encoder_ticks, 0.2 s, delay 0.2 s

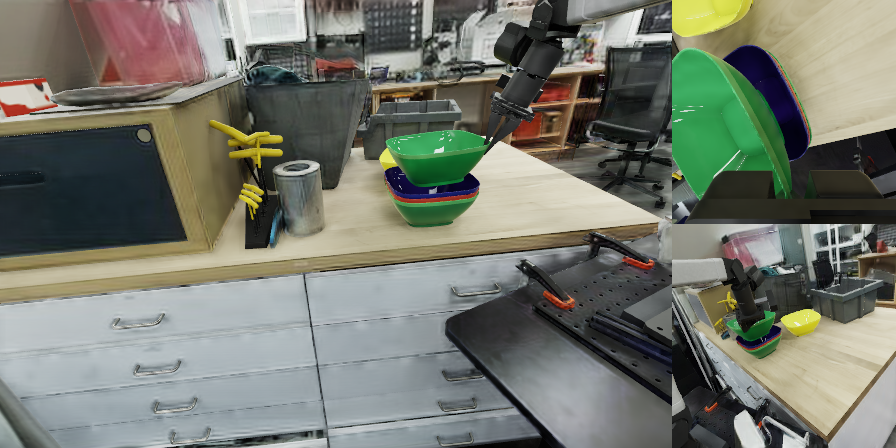R joints -3 104 95 -64 -18 48, 374 60 187, 29 29 -91, -69 -59 -41, 4. Camera -105 582 387, 82 -32 -47, -40 -91 -8
2008,3226,3124,1315,1846,2596,4

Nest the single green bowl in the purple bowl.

2012,3222,2946,1536,1844,2626,0
